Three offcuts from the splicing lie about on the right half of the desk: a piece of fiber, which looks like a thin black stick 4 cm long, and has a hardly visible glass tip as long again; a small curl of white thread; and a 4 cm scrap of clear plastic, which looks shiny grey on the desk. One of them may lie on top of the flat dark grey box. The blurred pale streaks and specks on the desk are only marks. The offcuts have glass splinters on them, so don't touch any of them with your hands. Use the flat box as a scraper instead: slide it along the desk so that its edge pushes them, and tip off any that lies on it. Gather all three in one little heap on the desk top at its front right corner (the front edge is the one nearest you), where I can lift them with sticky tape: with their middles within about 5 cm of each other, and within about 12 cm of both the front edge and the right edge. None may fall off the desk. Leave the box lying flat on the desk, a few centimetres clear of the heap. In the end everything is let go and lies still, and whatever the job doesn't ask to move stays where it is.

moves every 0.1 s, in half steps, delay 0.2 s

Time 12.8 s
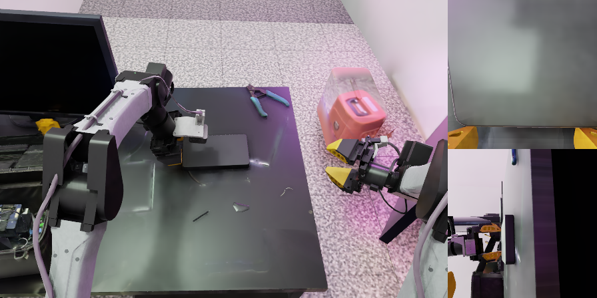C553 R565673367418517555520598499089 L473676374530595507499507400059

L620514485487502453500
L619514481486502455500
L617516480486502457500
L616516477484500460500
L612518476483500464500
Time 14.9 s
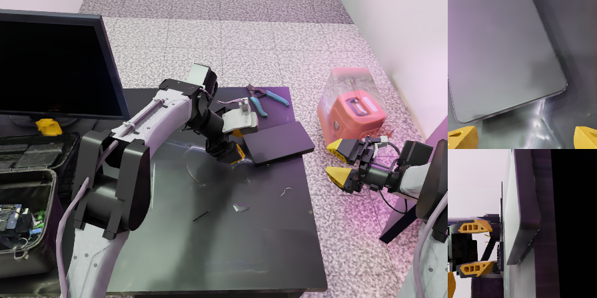C553 R565673367418517555520598499089 L510665372567574505499507400059

L485456514512498502500
L487456512511498500500
L487454512511498500500
L487454512511498500500
L490456511509498499500
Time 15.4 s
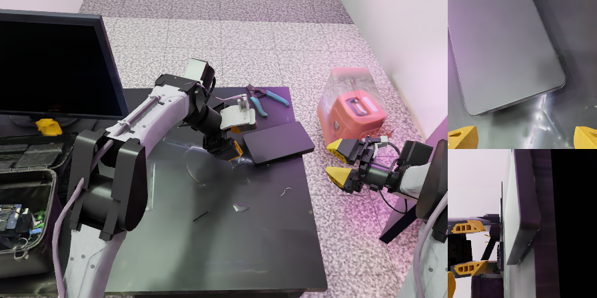C553 R565673367418517555520598499089 L509665371566575505498508400059

L494462511509498499500
L500474506507500498500
L502488505
L503498503
hold
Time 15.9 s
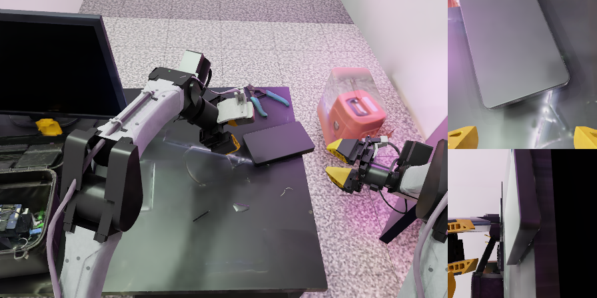C553 R565673367418517555520598499089 L508660373566575508499511401059

L502504501
L502504501
L502504501
L502504501
L502504501
L500504500
L501506498
L501506498
L501508498
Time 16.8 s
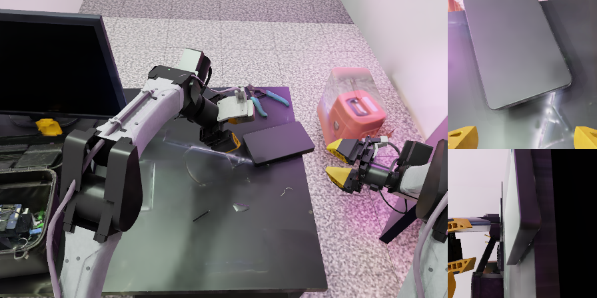C553 R565673367418517555520598499089 L508659373566574509499513401059

L501508498
L501508498
L501508498490486499500
L501508498480474495500
L499512496457442489500
L499506496438416482500
L500496500425394473500
L501492503414384467500
L503498503408378461500
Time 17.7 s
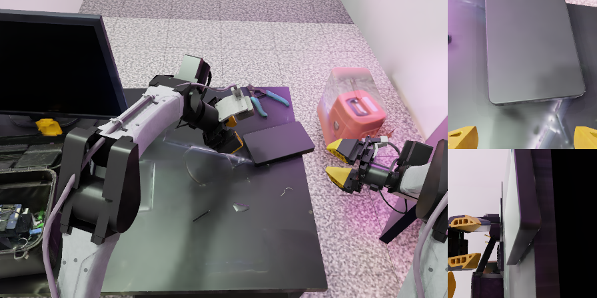C553 R565673367418517555520598499089 L508662376568572518532493406059

L508508503405376456500
L509514503403378449500
L511516504403378444500
L510514508404380441500
L511514510406382437500
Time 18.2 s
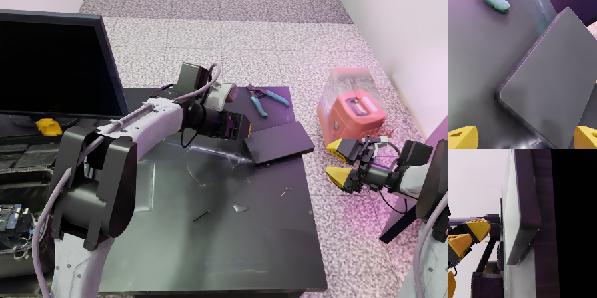C553 R565673367418517555520598499089 L510664380568565534573441465059

L510508508426408451500
L508510503443434463500
L510528501465460479500
L514552503478476490500
L520560503484488498500
